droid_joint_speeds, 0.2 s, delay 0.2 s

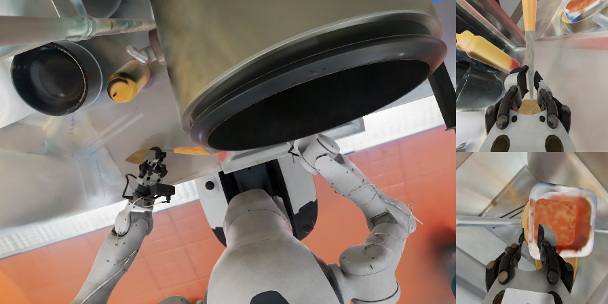R joints -98 -54 70 -119 -74 -9 47, 352 -158 -3, 56 34 -76, 65 -75 15, 27. L joints 74 -10 -23 -115 72 24 20, 339 217 101, 74 -61 -27, -64 -52 -57, 10. Camera 636 -83 1059, -35 10 -93, -30 -95 1

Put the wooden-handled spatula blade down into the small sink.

[-0.13, 0.00, 0.24, -0.13, 0.43, 0.00, 0.09, 0.77, 0.08, -0.26, -0.20, 0.17, 0.38, -0.03, 0.10, 1.00]
